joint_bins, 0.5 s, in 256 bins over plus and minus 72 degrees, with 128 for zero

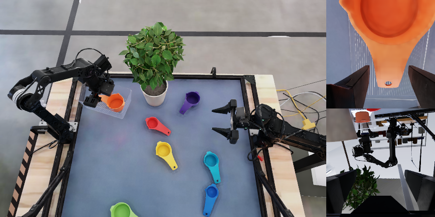R joints -21 7 0 2 -16 4, 44 -216 180, 9 99 -9, -99 10 9, 80. L joints 54 90 53 -53 2 70, 205 308 65, -1 -6 -100, -96 27 0, 43. Camera -314 1 1035, 43 0 -90, 2 -100 1

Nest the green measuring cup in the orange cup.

128 128 128 128 128 128 255 126 121 143 106 128 130 160
